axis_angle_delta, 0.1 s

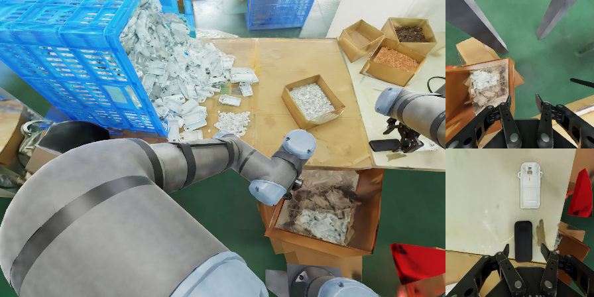R 520 -583 32, 0 1 -100, -99 -14 0, 76. L 335 -150 -1, 0 0 -100, 36 93 0, 61. Camera 74 2 754, 47 7 -88, 7 -100 -4

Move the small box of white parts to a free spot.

right position: 1.5 4.4 7.6; rotation: -0.01 -0.05 1.00 1.8; gripper: 4.0
left position: 0.0 0.0 0.0; gripper: 6.0
